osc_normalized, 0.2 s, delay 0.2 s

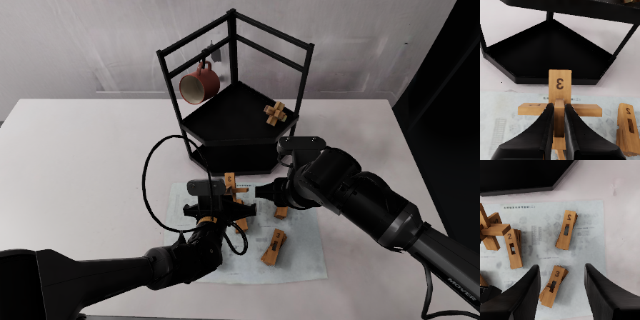R 276 -98 212, 42 2 -91, 2 -100 -1, 41. L 317 47 129, 85 -16 -50, -7 -98 19, 8. Camera 10 2 715, 57 2 -82, 2 -100 -1

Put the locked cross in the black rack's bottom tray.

[0.000, 0.002, 0.002, -0.006, 0.001, -0.004, 0.20, 0.027, 0.021, -0.019, 0.001, -0.010, 0.012, 1.00]
